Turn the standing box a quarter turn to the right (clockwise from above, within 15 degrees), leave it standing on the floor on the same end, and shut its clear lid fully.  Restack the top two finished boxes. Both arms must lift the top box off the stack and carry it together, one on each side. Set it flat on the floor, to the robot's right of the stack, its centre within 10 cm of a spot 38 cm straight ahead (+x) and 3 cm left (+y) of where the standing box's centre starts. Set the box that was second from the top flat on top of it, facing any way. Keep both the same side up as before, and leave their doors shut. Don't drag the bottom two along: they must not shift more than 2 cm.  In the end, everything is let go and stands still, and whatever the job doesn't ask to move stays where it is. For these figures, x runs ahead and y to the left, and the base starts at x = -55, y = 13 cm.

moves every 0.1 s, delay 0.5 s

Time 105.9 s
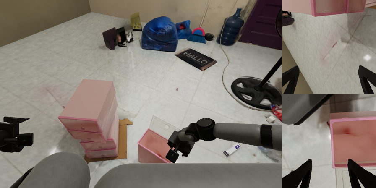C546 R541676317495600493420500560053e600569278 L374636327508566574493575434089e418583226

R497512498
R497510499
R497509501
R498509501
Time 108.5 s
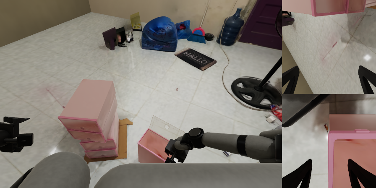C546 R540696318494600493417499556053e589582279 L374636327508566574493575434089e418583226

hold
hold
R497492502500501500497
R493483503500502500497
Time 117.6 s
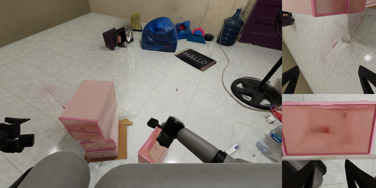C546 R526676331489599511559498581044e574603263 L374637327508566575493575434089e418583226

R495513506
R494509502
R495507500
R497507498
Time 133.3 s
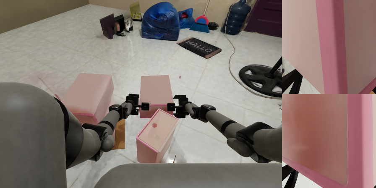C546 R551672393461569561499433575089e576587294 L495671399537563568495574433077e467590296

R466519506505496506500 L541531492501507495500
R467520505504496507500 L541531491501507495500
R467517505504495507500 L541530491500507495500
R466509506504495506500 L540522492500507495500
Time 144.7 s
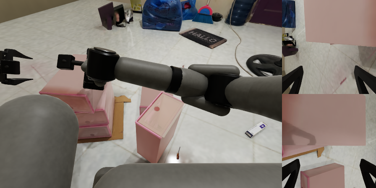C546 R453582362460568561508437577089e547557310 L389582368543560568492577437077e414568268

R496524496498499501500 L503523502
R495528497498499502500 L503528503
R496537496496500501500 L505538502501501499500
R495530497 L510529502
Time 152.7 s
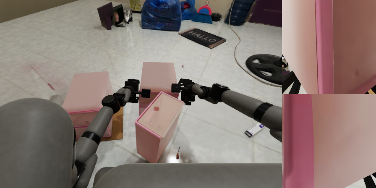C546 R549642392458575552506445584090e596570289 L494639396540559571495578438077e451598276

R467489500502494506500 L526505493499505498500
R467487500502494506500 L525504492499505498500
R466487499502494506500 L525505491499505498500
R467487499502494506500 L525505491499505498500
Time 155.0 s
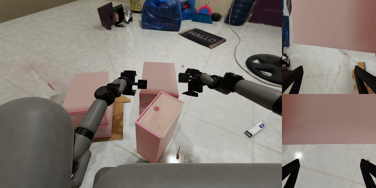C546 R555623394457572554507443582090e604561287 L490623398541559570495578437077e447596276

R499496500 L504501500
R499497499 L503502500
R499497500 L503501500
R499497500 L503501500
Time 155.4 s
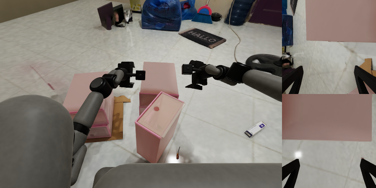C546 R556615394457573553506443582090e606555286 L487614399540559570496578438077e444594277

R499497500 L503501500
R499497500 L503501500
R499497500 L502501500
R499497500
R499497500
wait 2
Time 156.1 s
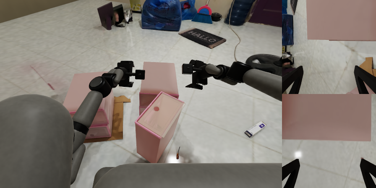C546 R556615394457573553506443582090e606555286 L487613399540559570495578438077e444594278

hold
L501502500
hold
hold
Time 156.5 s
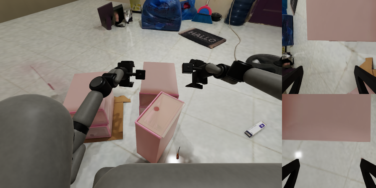C546 R556614394457573553506444582090e606555286 L488613399540559570495578438077e444594278

hold
hold
hold
hold
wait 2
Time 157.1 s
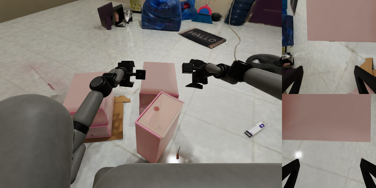C546 R556614394457573553506444583090e606555286 L488613399540559570495578438077e444594278

hold
hold
hold
hold
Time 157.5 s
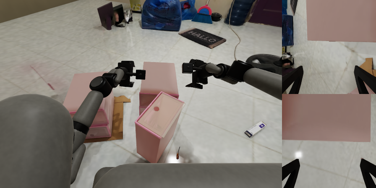C546 R556614394457573553506444583090e606555286 L488613399540559570495578438077e444594278

hold
hold
hold
hold
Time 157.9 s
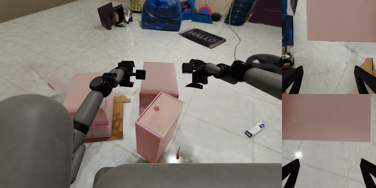C546 R556614394457573553506444583090e606555286 L488613399540559570495578438077e444594278

done
